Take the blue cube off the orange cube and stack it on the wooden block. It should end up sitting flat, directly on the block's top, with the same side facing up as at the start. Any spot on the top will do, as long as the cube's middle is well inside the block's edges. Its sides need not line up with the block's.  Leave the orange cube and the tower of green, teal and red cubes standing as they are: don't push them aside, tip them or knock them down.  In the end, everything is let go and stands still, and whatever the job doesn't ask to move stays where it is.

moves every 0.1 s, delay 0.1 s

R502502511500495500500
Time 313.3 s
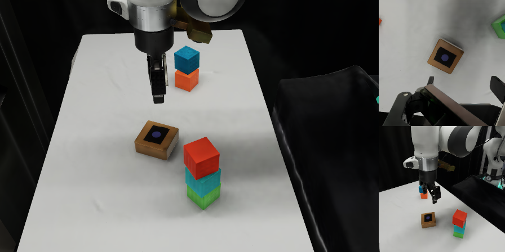C544 R480628407499600505513505401084e587508414

R505504522500491500500
R507505536499487500500
R509505546499486500500
R510504548499487500500
R512502546498487500500
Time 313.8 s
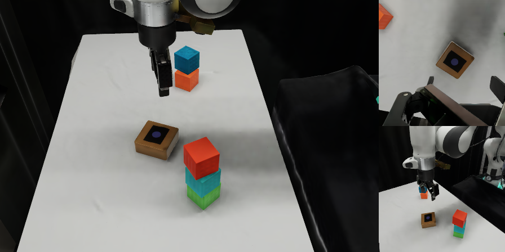C544 R482631419500600506527505404084e587508416

R513501543497487501500
R513500542497486501500
R511498529497490501500
R512497529497490501500
R512496530497489501500
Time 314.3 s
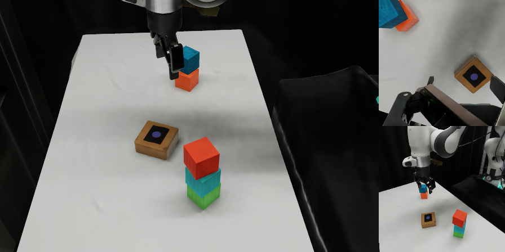C544 R485634435501600505541504409084e587508420

R513497537497487502500
R511496528498490502500
R511497531498490502500
R512497531497489501500
R512498537497487501500
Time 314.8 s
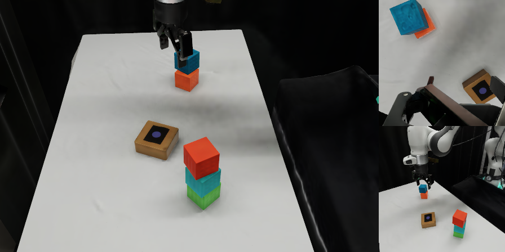C544 R488635450501600503555503417084e588508424

R510498529497491502500
R509500531498491502500
R509502532498489501500
R509504536498487501500
R506504528498491501500
